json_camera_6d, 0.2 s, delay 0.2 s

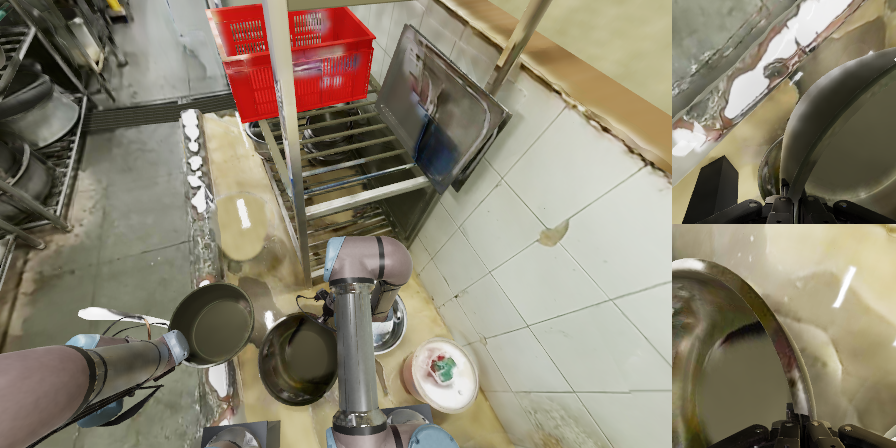R -60 459 1252, -31 72 62, 63 -33 70, 3. L -478 429 855, 35 46 81, 39 -86 32, 4. Camera 1432, 4 -53 -85
{"right": {"position": [-0.060, 0.459, 1.252], "rotation": [-0.710, -0.611, 0.350, 0.631, -0.332, 0.701], "gripper": 0.003}, "left": {"position": [-0.478, 0.429, 0.855], "rotation": [-0.852, -0.205, 0.482, 0.390, -0.862, 0.323], "gripper": 0.004}}

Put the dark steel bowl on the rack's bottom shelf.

{"right": {"position": [-0.059, 0.441, 1.227], "rotation": [-0.709, -0.614, 0.346, 0.627, -0.325, 0.708], "gripper": 0.000}, "left": {"position": [-0.478, 0.429, 0.855], "rotation": [-0.852, -0.206, 0.482, 0.390, -0.862, 0.322], "gripper": 0.000}}
